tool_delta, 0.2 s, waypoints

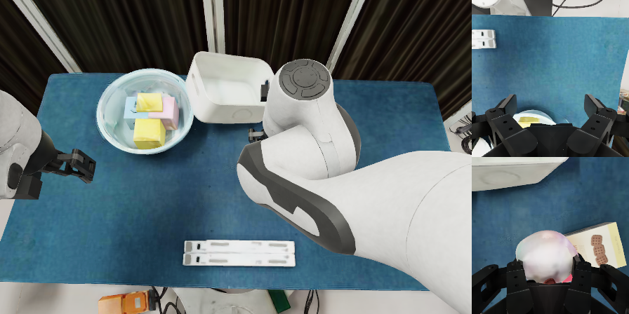R 99 698 317, 1 99 15, 100 -1 0, 47. L -305 566 195, 0 100 0, -100 0 1, 85. Camera 859, 1 92 38, 100 -1 0

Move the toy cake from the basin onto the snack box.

R470568514501499501460 L499500499500500500500
